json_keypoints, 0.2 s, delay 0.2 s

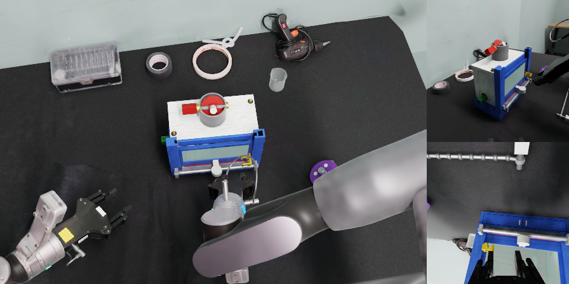R 443 -35 107, 63 -18 -76, 13 98 -12, 29. L 438 204 115, 56 -77 -31, -81 -59 0, 35. Camera 88 58 1110, 41 -6 -91, -14 -99 0
{"right": {"points": [367.8, -13.7, 197.5, 440.1, -58.9, 109.6, 446.3, -10.6, 103.6]}, "left": {"points": [370.5, 296.0, 152.1, 415.6, 187.6, 115.1, 460.3, 220.3, 115.2]}}

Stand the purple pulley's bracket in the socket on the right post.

{"right": {"points": [380.4, -45.2, 201.8, 440.2, -105.6, 113.9, 450.5, -60.5, 102.8]}, "left": {"points": [370.5, 296.0, 152.1, 415.1, 187.3, 114.9, 460.7, 220.6, 115.0]}}
